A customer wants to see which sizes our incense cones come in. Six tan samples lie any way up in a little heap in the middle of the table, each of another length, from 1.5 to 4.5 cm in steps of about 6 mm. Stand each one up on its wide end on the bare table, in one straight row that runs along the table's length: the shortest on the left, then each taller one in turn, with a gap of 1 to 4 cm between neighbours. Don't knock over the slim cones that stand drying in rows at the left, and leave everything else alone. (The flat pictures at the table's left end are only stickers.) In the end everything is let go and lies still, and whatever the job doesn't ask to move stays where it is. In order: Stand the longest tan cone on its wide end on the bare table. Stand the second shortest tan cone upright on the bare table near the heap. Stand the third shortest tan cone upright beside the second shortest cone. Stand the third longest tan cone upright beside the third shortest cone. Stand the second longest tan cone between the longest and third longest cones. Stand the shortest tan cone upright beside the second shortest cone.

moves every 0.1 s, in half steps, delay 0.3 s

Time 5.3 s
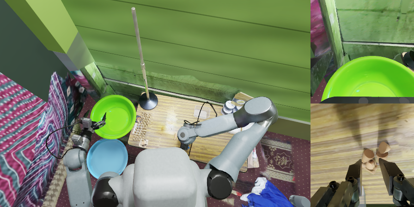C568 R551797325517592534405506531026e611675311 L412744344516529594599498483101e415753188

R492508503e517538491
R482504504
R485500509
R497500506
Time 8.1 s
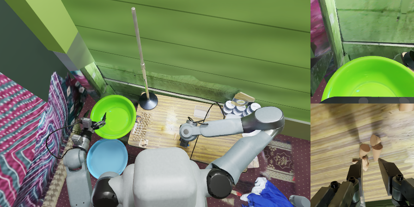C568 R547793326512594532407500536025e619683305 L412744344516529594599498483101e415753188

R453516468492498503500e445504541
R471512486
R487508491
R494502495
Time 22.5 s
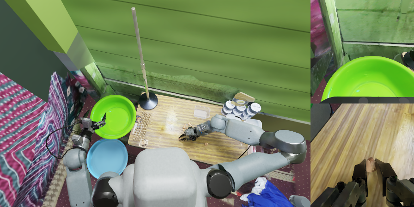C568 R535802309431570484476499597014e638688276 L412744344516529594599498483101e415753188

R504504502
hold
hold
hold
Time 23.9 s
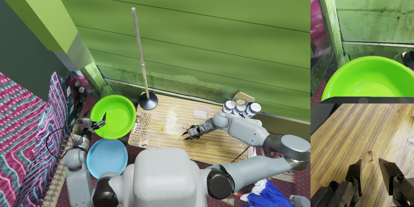C568 R541797311438576484460487591026e640686271 L412744344516529594599498483101e415753188

R503488516548430494500
R503488516544426494500
R503488514540424495500
R506492518540422497500
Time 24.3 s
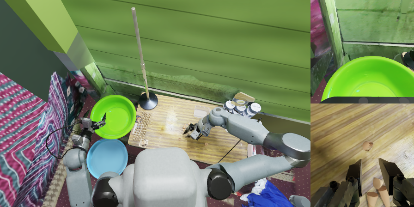C568 R543794314451586486422464552026e639684273 L412744344516529594599498483101e415753188

R505494516538422497500
R505494514534420497500
R503494512530418499500e447390567
R521498508528414494500e450410552
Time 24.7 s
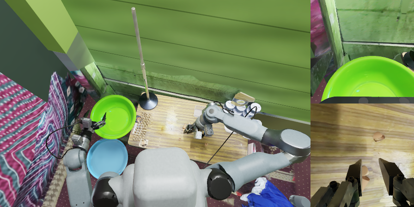C568 R546793318463592489408461489026e637681278 L412744344516529594599498483101e415753188

R521500512528416494500
R513500517524418498500
R509500515522416500500e445434543
R513502517522414498500e430420548
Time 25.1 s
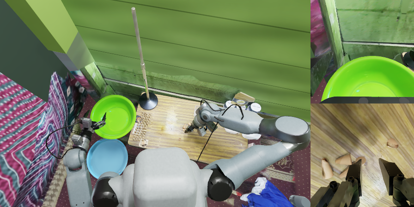C568 R547793320471595490435473429026e629667288 L412744344516529594599498483101e415753188

R521504514520414494500
R517504517518414496500
R513504517516412497500
R513506515514418495500
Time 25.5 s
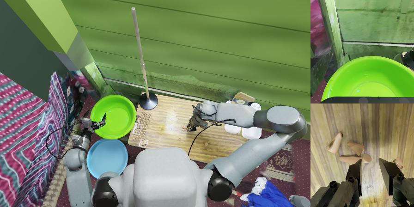C568 R550794323479597490493488401026e619656295 L412744344516529594599498483101e415753188

R511506515512424495500
R509504511506446498500
R507504507504466498500e457476518
R504502504502484500500e467480513
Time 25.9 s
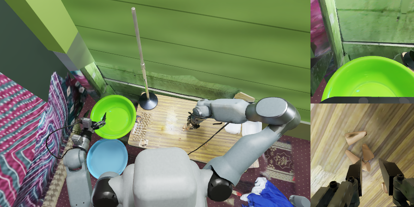C568 R553795326488599491554499416026e609649301 L412744344516529594599498483101e415753188

hold
hold
hold
hold
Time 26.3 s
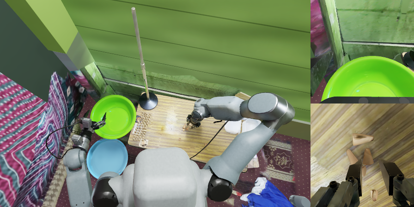C568 R554796327491599491571500430026e602646304 L412744344516529594599498483101e415753188

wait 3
R498512500489500511500
R496526500476500522500
R502532506480502520500
R501532508487502513500e494532527
R498524500493500507500e482514524
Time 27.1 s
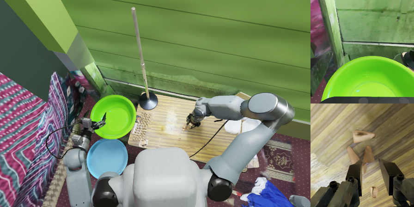C568 R553797327485598484572500430026e603648305 L412744344516529594599498483101e415753188

R502518498
R497508492
R491502489
R493502491500500500486
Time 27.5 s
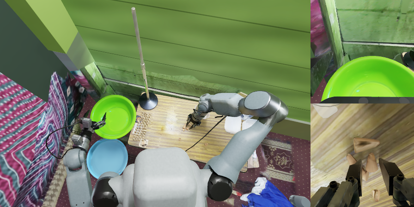C568 R553802327476594476572500430026e603654309 L412744344516529594599498483101e415753188

R496500494500500500486e483492507
R498500498500500500491e481490508
R499498494
R499488494
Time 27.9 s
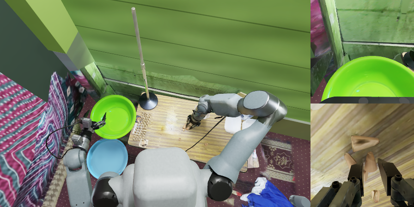C568 R552803326477594477571500430019e602654310 L412744344516529594599498483101e415753188

R500476496
R500464498
R500458498
R498474498e491476491
